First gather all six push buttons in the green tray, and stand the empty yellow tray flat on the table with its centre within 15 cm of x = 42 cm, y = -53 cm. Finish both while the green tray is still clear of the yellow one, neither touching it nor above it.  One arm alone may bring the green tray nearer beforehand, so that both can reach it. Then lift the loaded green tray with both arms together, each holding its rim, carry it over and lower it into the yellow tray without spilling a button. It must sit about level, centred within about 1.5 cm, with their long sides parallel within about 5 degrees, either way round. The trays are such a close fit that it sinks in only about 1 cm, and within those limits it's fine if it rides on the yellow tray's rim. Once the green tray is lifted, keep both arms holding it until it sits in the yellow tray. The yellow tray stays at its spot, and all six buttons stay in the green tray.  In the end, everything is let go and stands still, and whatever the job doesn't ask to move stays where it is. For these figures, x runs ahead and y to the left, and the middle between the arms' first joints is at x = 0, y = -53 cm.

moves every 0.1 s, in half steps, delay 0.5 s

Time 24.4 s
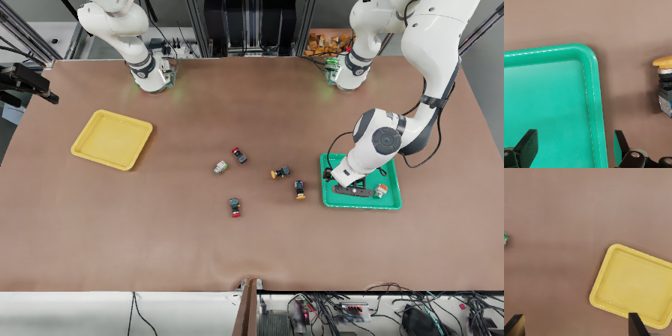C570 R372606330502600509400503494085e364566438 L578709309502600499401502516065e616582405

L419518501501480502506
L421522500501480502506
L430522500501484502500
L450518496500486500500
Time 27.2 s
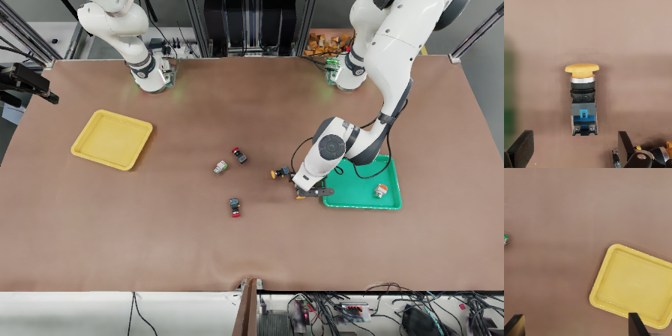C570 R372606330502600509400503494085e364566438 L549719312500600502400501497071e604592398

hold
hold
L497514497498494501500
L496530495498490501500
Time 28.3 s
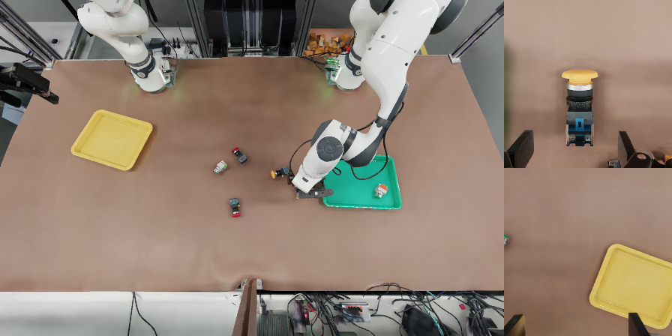C570 R372606330502600509400503494085e364566438 L548723311500600500400500493071e603594397

L499518498
L501516497
L501518497
L501518497
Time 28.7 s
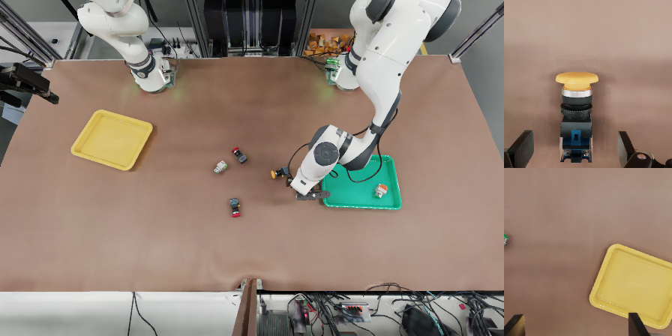C570 R372606330502600509400503494085e364566438 L547730311500600501400500492071e601598394

L501520497
L499514498
L498508496
L498502496499500498460
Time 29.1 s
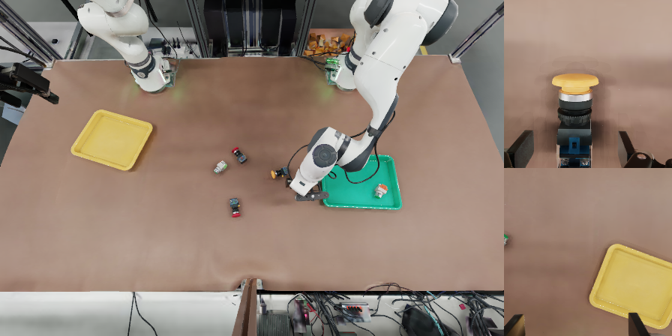C570 R372606330502600509400503494085e364566438 L547733311500600501400500492071e601600393

L498500496499500498460
L501498497499500498460
L502500499499500498460
L503500501499498498461
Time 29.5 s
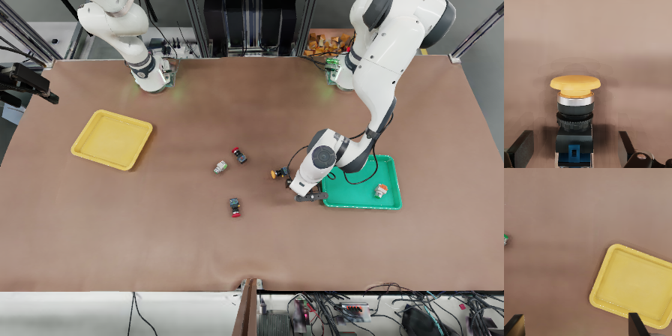C570 R372606330502600509400503494085e364566438 L547735311500600501400500492071e600601392

L503500501499498498470
L503500501499500498471
L503500501500500500471
hold
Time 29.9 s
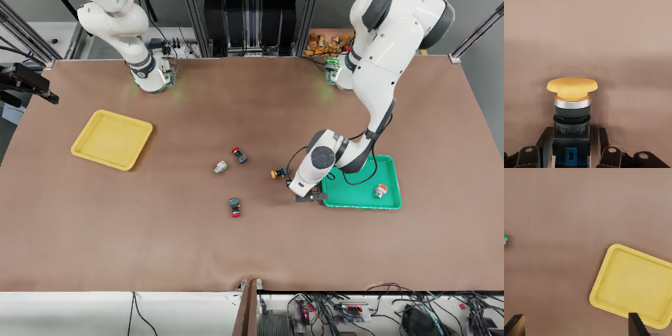C570 R372606330502600509400503494085e364566438 L547735310500600500400500492034e600601392

hold
hold
hold
hold
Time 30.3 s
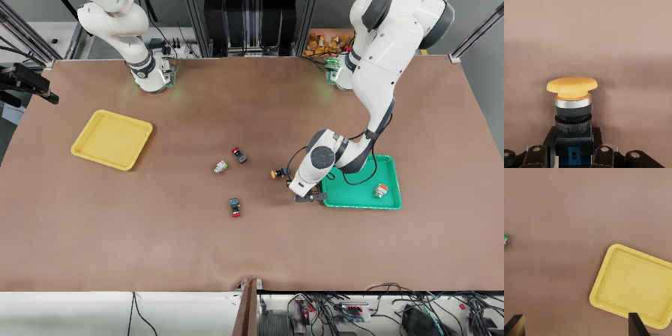C570 R372606330502600509400503494085e364566438 L547735310500600500400500492029e600601392

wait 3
L503480501
L503458501
L505416502
L509374505502502499490
L546362521504504498490
L580364537504506498490
L602406549504508500490
L613446562507508501490
L607474569508508503490
L570488559507506506490
